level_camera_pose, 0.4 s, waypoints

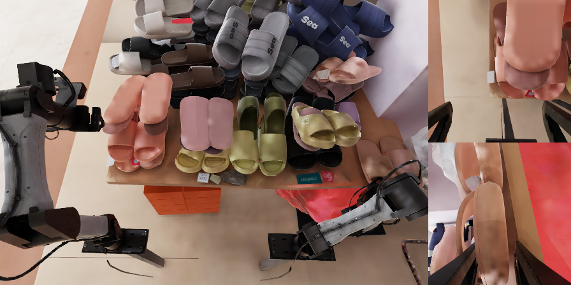R 590 855 338, 57 25 78, -12 97 -22, 39. L -385 581 421, 0 89 45, 100 1 0, 98. Camera 881, -1 86 52, 100 1 0
R648714335557525578488597478039 L404645355500589545600501500098

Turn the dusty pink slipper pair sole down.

R647714333556526579488597477039
